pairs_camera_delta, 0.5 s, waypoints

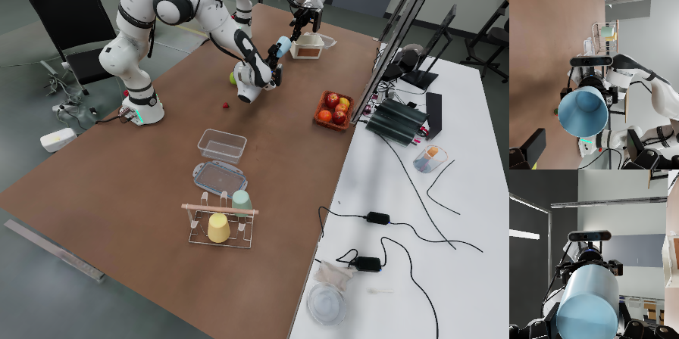R 127 -621 1198, 50 -82 28, 6 36 93, 64. L 190 -719 1221, -55 80 -24, -9 -35 -93, 88. Camera 863, 8 -59 -81

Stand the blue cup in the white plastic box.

R: position x=+9 y=+1 z=-3 rotation rx=+0.4 ry=+1.7 rz=+0.7 grip=-39 | L: position x=+8 y=+10 z=-1 rotation rx=-0.4 ry=-0.9 rz=-1.2 grip=+1
